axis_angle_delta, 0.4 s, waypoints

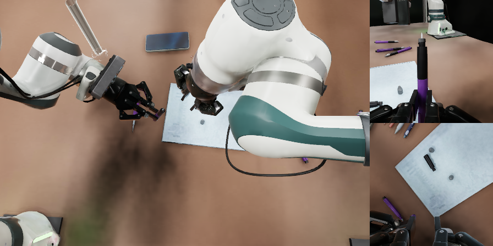R 361 91 205, 9 22 -97, -65 -73 -22, 29. L 358 189 108, -38 -87 -31, -91 40 0, 14. Camera 111 90 748, 33 2 -94, 6 -100 0

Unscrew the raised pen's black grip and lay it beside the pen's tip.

right position: -2.2 6.0 0.7; rotation: 0.38 0.09 -0.92 13.6; gripper: 2.8
left rotation: -0.92 -0.36 0.15 0.1; gripper: 0.0
